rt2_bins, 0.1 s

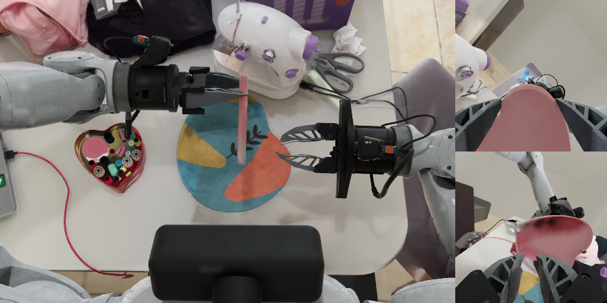R 300 -61 155, 4 100 0, 94 -3 35, 19. L 374 13 203, 0 -100 -4, -71 -2 71, 68. Camera -7 -17 886, 38 6 -92, 3 -100 -5

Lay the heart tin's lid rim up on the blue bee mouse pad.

0 127 130 128 129 127 130 197 129 126 129 126 128 130 54
